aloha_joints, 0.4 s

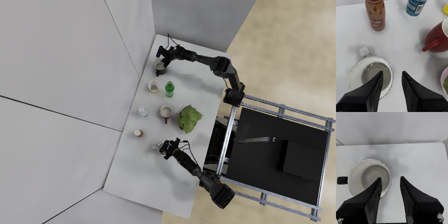R joints -4 120 -101 -3 43 -4, 538 -370 105, 52 -9 -85, -4 -100 8, 33. L joints -25 82 -48 2 26 -10, 330 167 108, 51 -22 -83, -28 -96 9, 33. Camera 313 180 1351, 6 -17 -98, -95 -32 -1
[-0.433, 1.429, -0.843, 0.036, 0.452, -0.178, 0.33, -0.078, 2.098, -1.766, -0.044, 0.748, -0.074, 0.34]

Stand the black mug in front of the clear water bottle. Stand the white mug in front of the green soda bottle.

[-0.431, 1.476, -0.814, 0.050, 0.386, -0.183, 0.32, -0.081, 2.134, -1.770, -0.029, 0.702, -0.078, 0.32]
